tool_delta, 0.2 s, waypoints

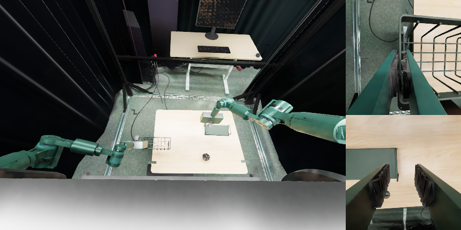R 310 913 409, -1 100 -5, -100 -1 7, 34. L -221 873 240, 9 94 34, 100 -9 -2, 6. Base. Camera 1055, 2 88 48, 100 -2 0

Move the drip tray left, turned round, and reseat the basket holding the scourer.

R510492512501503499501 L500500500500500500494 B500500500
